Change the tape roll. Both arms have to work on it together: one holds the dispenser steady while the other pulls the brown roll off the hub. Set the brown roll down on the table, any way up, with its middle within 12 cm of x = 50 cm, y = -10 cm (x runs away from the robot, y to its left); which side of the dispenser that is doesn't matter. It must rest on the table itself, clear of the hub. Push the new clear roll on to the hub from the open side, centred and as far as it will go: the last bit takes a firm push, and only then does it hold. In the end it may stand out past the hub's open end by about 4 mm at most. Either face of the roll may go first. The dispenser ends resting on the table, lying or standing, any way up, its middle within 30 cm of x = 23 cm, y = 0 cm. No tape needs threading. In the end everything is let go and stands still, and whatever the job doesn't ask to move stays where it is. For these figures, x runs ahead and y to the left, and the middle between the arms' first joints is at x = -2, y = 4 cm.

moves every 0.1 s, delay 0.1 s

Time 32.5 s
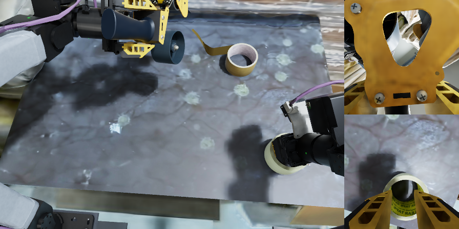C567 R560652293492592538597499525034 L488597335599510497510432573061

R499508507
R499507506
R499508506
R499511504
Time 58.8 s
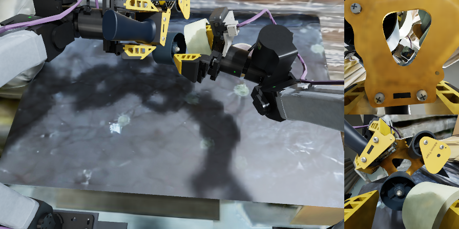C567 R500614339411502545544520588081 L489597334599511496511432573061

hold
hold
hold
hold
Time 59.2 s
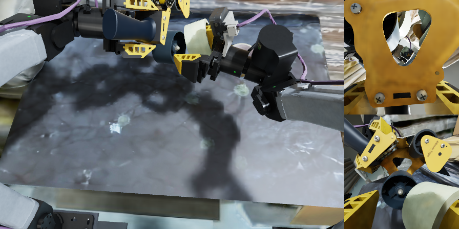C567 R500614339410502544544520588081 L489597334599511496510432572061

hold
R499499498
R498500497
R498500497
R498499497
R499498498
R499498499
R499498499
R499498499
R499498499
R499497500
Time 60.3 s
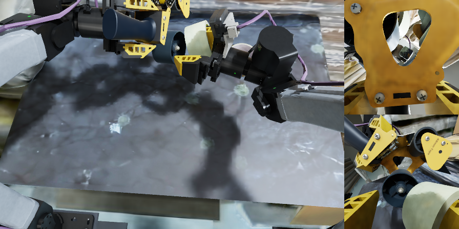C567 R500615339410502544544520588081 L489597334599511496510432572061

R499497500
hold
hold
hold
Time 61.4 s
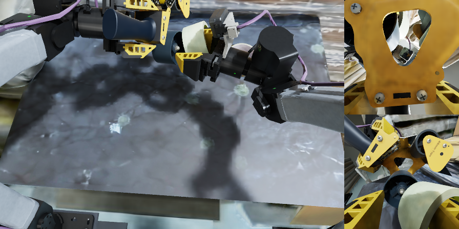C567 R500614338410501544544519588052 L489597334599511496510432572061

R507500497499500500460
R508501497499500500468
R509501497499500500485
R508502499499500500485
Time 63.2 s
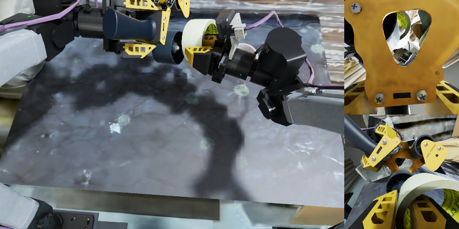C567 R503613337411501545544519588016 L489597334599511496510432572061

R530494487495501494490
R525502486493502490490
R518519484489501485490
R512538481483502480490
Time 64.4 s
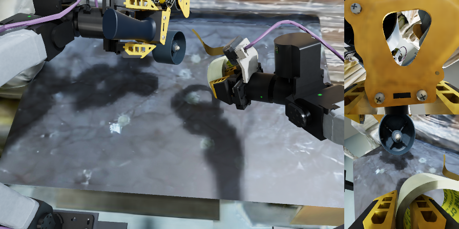C567 R517629322428553545562521575015 L489597334599511496510432572061

R511534484486505474490
R512537483485505473490
R512539482484506473490
R512542481483506473490
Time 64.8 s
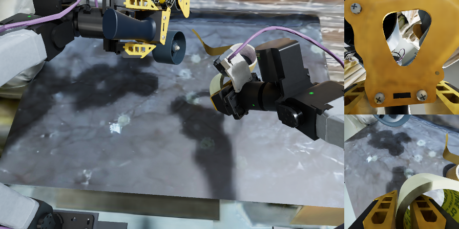C567 R518636318443571542569515570015 L489597334599511496510432572061

R514547480481506472490
R515547480480507472490
R516545481480508472490
R514541484485507478490
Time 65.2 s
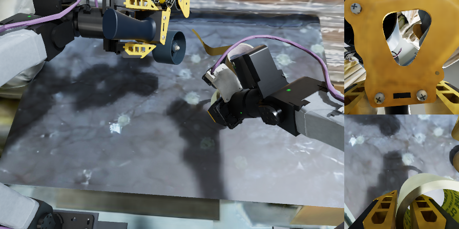C567 R519647313461586533574508567015 L489597334599511496510432572061

R514538486489505483490
R513533488491504488490
R512528489492503490490
R510529488493502492490
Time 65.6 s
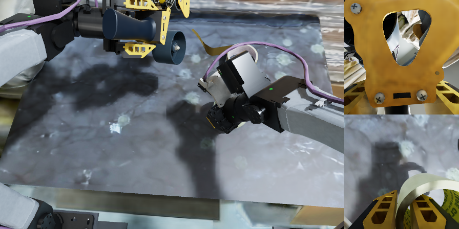C567 R520653312471591529577504564015 L489597334599511496510432572061

R509529489494502492490
R508529490494501493490
R506528491494501493490
R506527492494501493490
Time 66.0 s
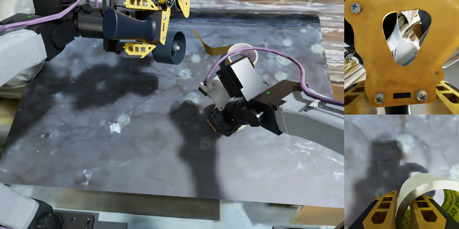C567 R521656311472592528577504563015 L489597334599511496510432572061

R506527491494501493490
R507526490494501493490
R507523490494501493490
R507521490494501494490
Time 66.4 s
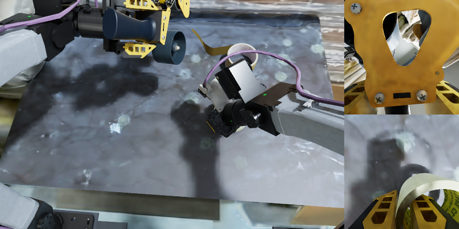C567 R521659312472592528577504563015 L489597334599511496510432572061

R507519490494501494490
R507519489494501493490
R508519489494501493490
R508519489494501493490
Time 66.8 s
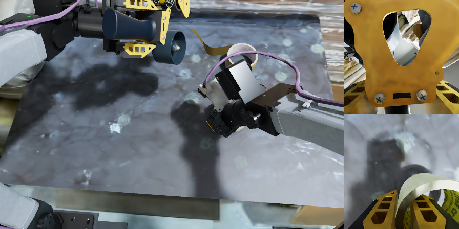C567 R521659312472592528577504563015 L489597334599511496510432572061

R507516490494501494490
R506511492495501496490
R505505494497501497490
R504503495498500498490
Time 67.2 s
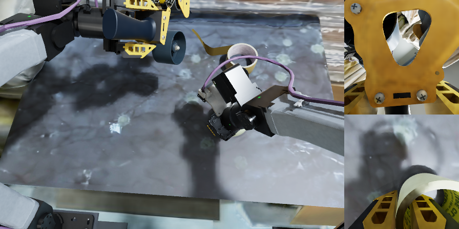C567 R522663310476594526578503563015 L489597334599511496510432572061

R502501496
R501501497
R501501497
R501501497
R501501498
R501501498
R501501498
R501501498
hold
R501501498
R501500498
R501501498
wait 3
R501500498499500500519
R501501498499500500519
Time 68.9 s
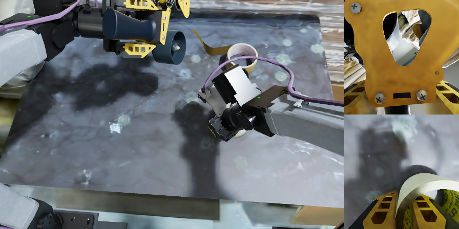C567 R522664310477594525578502562016 L489597334599511496510432572061

R501500499499500500516
R497497504
R497496506
R497496506
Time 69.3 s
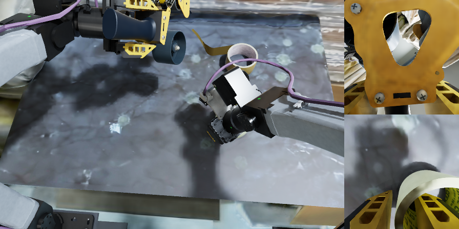C567 R523665308479595523578503562033 L489597334599511496510432572061

R497490505505501502500
R496484503507501503500
R497478501509501504500
R497473501511501505500
R496477505511502504500
R495483508509502503500
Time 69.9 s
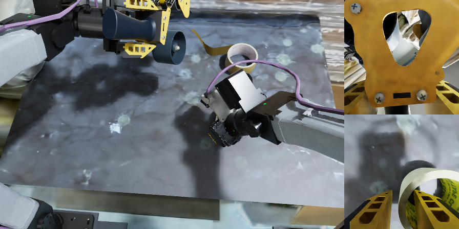C567 R524661306477594526578502563033 L489597334599511496510432572061

R495489509507503503500
R496490509506503503500
R496490509506502503500
R495490510506502503500
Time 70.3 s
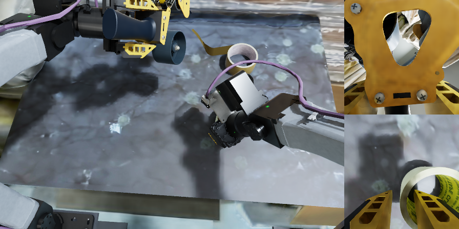C567 R524660306478594527578500563033 L489597334599511496510432572061

R495490509506502503500
R496493507504501503500
R497496504502501502500
R499499502
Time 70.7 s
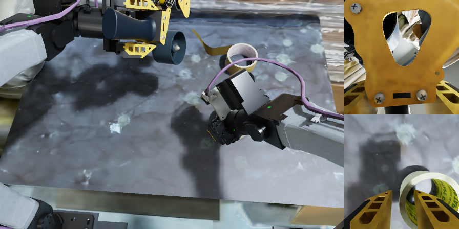C567 R523658308476592532579499562033 L489597334599511496510432572061

hold
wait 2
R502500497
R503499495
R503499495
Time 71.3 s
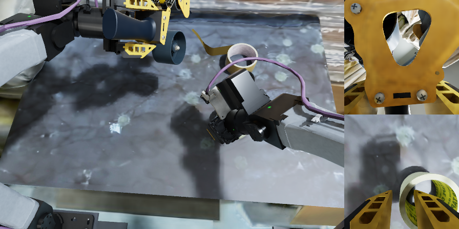C567 R523658308475591532579500561033 L489597334599511496510432572061

R502499496
R501500498
R501501498
R501501498
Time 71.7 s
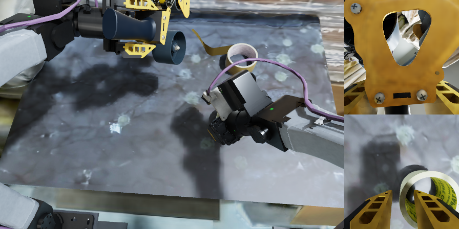C567 R523657307475591533579500561033 L489597334599511496510432572061

R501501498
R501501498
R500500498
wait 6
R501501498
hold
hold
hold
R500501499500499499467
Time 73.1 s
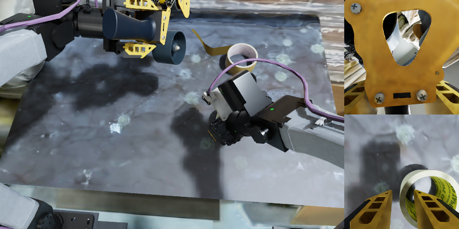C567 R523657307475591532579500561033 L489597334599511496510432572061

R500500500500499499467
R500500500500500499487
R500501500500500499490
R500500502501500500490
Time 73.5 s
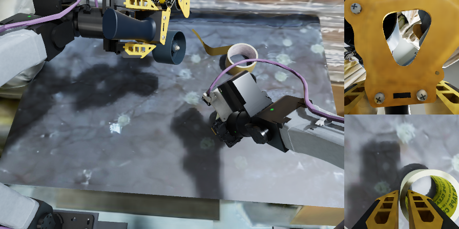C567 R523657306476592532579500561011 L489597334599511496510432572061

R500500502501500500490
R499479503501501504490
R498458505501502509490
R496452509501504517490
R492451515503505524490
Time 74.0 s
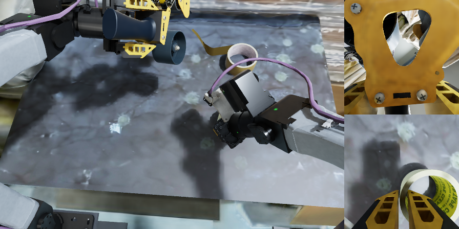C567 R524654305474591531579502561011 L489597334599511496510432572061

R491460517502506527490
R489466516501505529490
R486466518502505531490
R485465518503504532490
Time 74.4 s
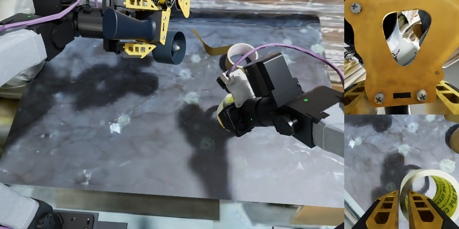C567 R524644309458584534582519554011 L489597334599511496510432572061

R484462519504504532490
R484460520505504533490
R484458521506504533490
R485456521506504533490
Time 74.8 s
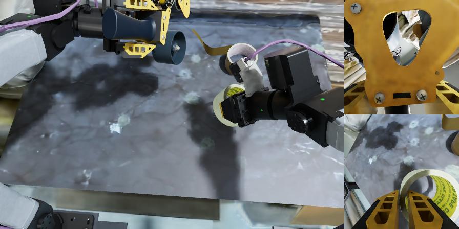C567 R523638313441572537579540547011 L489597334599511496510432572061

R485454521507504533490
R486452521508504534490
R488450521509503534490
R489448521509503534490
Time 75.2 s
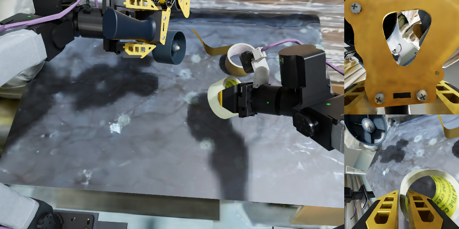C567 R521632317428555542569560540011 L489597334599511496510432572061

R490446522510503533490
R490448521509503533490
R491452520509504532490
R493455519508504532490
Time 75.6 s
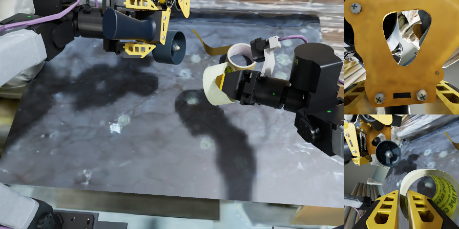C567 R519622322419532550553576537011 L489597334599511496510432572061

R495455519508504531490
R495452518509504531490
R494453517510504531490
R494456515510505531490
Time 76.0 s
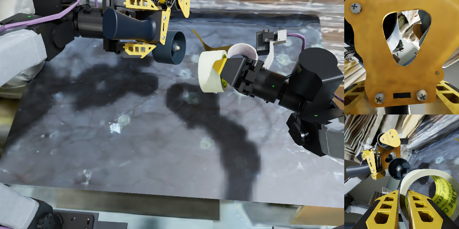C567 R517615328417511555534588534011 L489597334599511496510432572061

R488466514509505528490
R485472512509505524490
R489475509510505518490
R491474510511505513490
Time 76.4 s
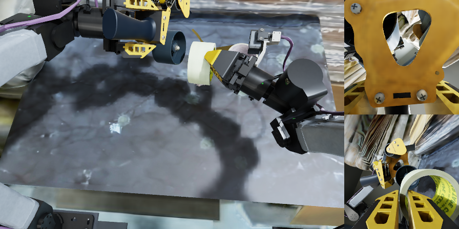C567 R512613331419495558516594531011 L489597334599511496510432572061

R493472512512504510490
R494474511511503508490
R494477510510502506490
R494479508509502505490
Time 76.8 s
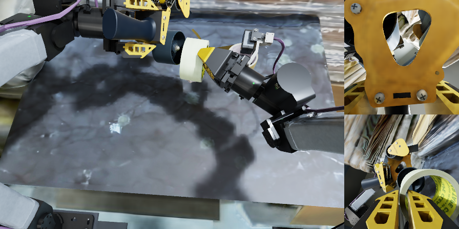C567 R509612333421489560512594533011 L489597334599511496510432572061

R493479508509502505490
R493480507509502504490
R494480506508502504490
R494480504508501504490
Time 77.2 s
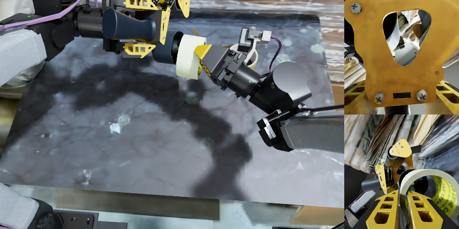C567 R507611333422487561511594533011 L489597334599511496510432572061

R493479503508500503490
R493479503508500503490
R493479502508499503490
R494481501507499503490
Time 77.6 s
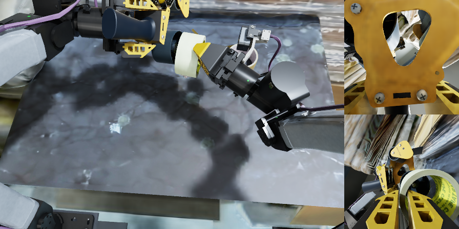C567 R507610334423487562511594534011 L488597335599511496510432573061

R494482501507499502490
R494482501507499502490
R494482501507498502490
R496484500507498502490
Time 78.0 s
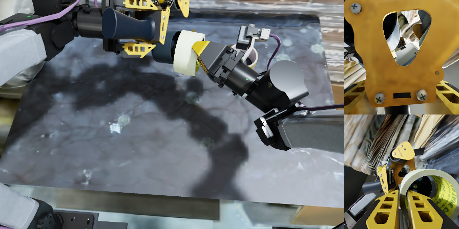C567 R506609334423486563511593534011 L488597335599511496510432573061

R498490499505499501490
R501494499504500501490
R501494499504500501490
R501494499504500501490
R501495499503500501490
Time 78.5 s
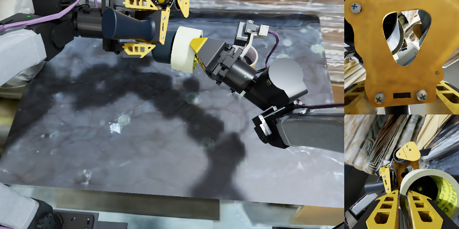C567 R505606335423484562510592537011 L488597334599511496510432573061

R501495499503500501490
R501495499
R501495499
R501495499
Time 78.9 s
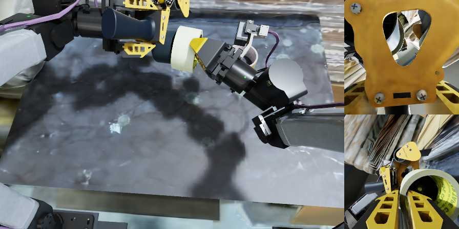C567 R505606335423483561510592538011 L488597334599511496510432572061

R501495499
R501496499
R500496499
R500496499
R500496499
R500496499
R500496500
R500496500
R500496500
R500496500
R498496500500501497490
R495496500499502493490
R494496500499502492490
R492496500497503489490
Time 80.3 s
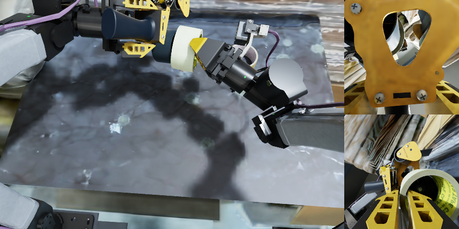C567 R505606335423483561511591539011 L488597334599510496510431572061

R491496500496504487490
R492496500495504488490
R491497500495505488490
R491498501495506488490
